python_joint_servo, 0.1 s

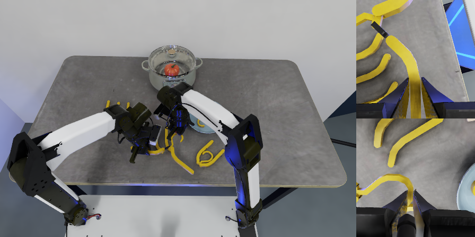R joints 41 112 101 -78 2 -17, 293 -62 113, -1 -2 -100, 86 -50 0, 6. L joints -41 91 70 -58 14 63, 213 61 105, -6 -30 -95, -97 26 -2, 12. Camera -151 -42 852, 57 -1 -82, 0 -100 2
right.servo_j([0.708, 1.957, 1.763, -1.357, 0.041, -0.303])
right.gripper.move(0.006)
left.servo_j([-0.718, 1.592, 1.221, -1.019, 0.243, 1.101])
left.gripper.move(0.012)

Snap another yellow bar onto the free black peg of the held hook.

right.servo_j([0.708, 1.957, 1.763, -1.358, 0.041, -0.303])
right.gripper.move(0.000)
left.servo_j([-0.726, 1.622, 1.249, -1.020, 0.241, 1.093])
left.gripper.move(0.000)
